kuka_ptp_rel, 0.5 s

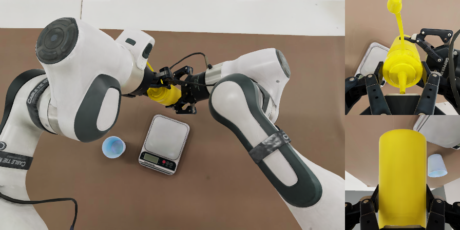R joints 15 24 7 -91 50 121 83, 616 4 193, -5 72 -70, -100 -8 0, 64. L joints -59 21 37 -79 -32 107 -30, 616 33 277, 6 -35 -93, 23 -91 35, 63. Camera 458 2 872, 14 -2 -99, 1 -100 2

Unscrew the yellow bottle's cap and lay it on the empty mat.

R: PTP_REL {A1 -0.11, A2 -0.03, A3 0.02, A4 -0.11, A5 0.01, A6 0.04, A7 -0.06}
R: GRIP(24.4)
L: PTP_REL {A1 1.34, A2 -0.34, A3 -0.09, A4 2.80, A5 0.21, A6 -3.20, A7 -0.43}
L: GRIP(22.1)
